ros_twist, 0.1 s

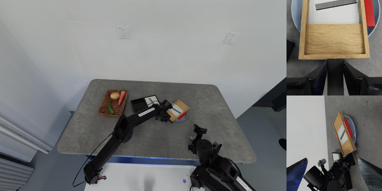R 213 -271 213, 92 -7 -40, -39 5 -92, 87. L 407 -159 51, 32 -41 -85, -77 -63 1, 26. Camera -97 34 851, 67 -1 -74, 2 -100 3

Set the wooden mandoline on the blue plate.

right_twist: {linear: {x: 0.000, y: 0.000, z: 0.000}, angular: {x: 0.00, y: 0.00, z: 0.00}}
right_gripper: {position: 0.088}
left_twist: {linear: {x: -0.001, y: -0.001, z: -0.013}, angular: {x: 0.00, y: 0.00, z: 0.00}}
left_gripper: {position: 0.000}
